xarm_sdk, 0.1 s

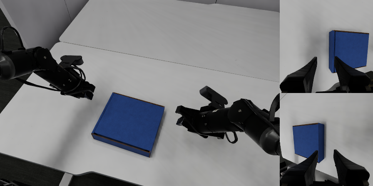R 319 -128 130, 24 48 -85, -5 -86 -50, 39. L 342 226 132, 24 -27 -93, -7 -96 26, 44. Camera 5 -61 689, 57 15 -81, 25 -97 0
right.set_servo_cartesian([318.9, -128.0, 129.7, -149.4, -10.5, -9.5])
right.set_gripper_position(335)
left.set_servo_cartesian([342.4, 225.9, 131.9, 164.6, -14.5, -0.1])
left.set_gripper_position(379)

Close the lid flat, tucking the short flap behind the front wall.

right.set_servo_cartesian([317.0, -129.0, 127.7, -149.7, -10.1, -9.5])
right.set_gripper_position(339)
left.set_servo_cartesian([342.6, 226.1, 131.9, 164.6, -14.5, -0.1])
left.set_gripper_position(371)
